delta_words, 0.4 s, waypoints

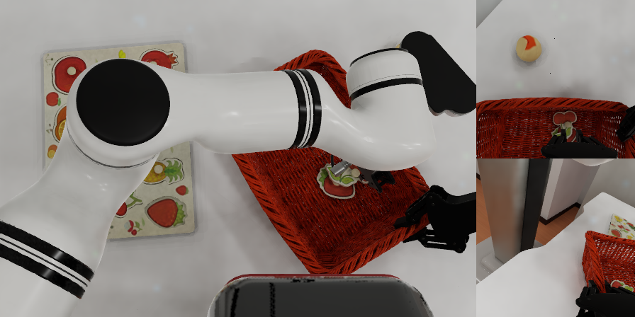R 214 771 34, -72 67 -19, -50 -31 81, 14. L 153 763 118, 7 100 -1, 55 -5 -84, 20. Camera 851, -2 99 17, 100 2 0

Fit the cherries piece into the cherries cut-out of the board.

R right 0 tipaway 0 close 4 L right 7 down 50 tipaway 5 tipright 2 close 1
